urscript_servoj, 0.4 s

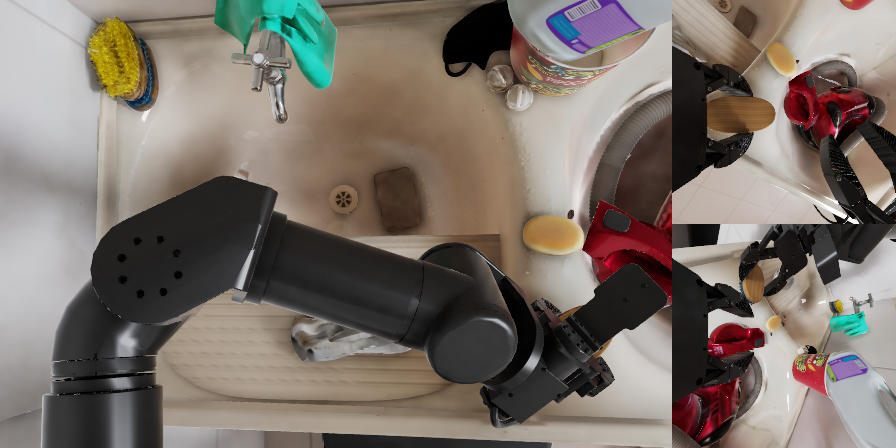R joints 38 -43 -40 -136 -25 46 61, 320 -311 121, 42 62 -66, 77 -63 -10, 67. L joints -91 5 -110 -109 142 22 51, 233 -171 53, 4 -34 -94, -75 -63 20, 67. Camera 299 -1 850, 10 17 -98, 2 -99 -16
servoj([0.6564, -0.7433, -0.7035, -2.3770, -0.4368, 0.7994, 1.0680]) # right
rq_move(92) # right
servoj([-1.5824, 0.0920, -1.9249, -1.9072, 2.4758, 0.3857, 0.8873]) # left
rq_move(93) # left

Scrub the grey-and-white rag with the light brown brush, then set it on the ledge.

rq_move(89) # right
servoj([-1.5554, 0.0819, -1.9163, -1.8856, 2.4623, 0.4080, 0.9145]) # left
rq_move(192) # left
